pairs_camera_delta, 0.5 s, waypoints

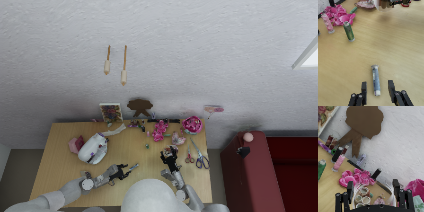R 48 275 1210, -35 -84 42, 77 -51 -37, 66. L -196 389 1223, 75 -18 64, 52 75 -40, 36. Camera 1314, -1 -48 -88

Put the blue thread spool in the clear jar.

R: position x=+0 y=+0 z=+0 grip=-21 | L: position x=-4 y=+5 z=+4 rotation rx=+0.2 ry=+0.8 rz=-0.4 grip=+1
